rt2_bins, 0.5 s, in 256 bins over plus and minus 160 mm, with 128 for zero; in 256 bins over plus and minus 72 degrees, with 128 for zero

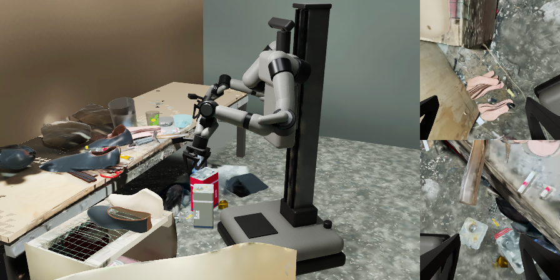R 286 -461 86, 57 2 -82, 5 -100 1, 60. L 491 200 97, 30 7 -95, -60 -76 -24, 89. Base. Camera 911 1731 796, -29 -89 -34, -95 30 0

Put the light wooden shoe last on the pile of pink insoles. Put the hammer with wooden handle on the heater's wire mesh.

0 128 128 128 128 128 128 84 128 128 128 128 128 128 2 148 131 127
